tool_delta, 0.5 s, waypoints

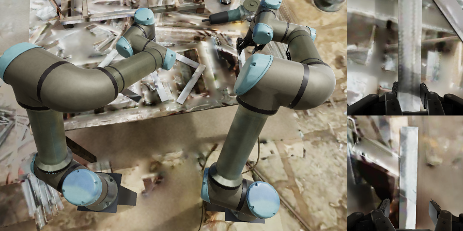R 383 936 742, 0 100 0, 100 0 -2, 64. L -109 946 669, 0 100 0, 93 0 37, 36. Camera 1017, 1 92 39, 100 -1 0

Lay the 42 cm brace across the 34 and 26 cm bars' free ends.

R500500499 L482580524500500498464
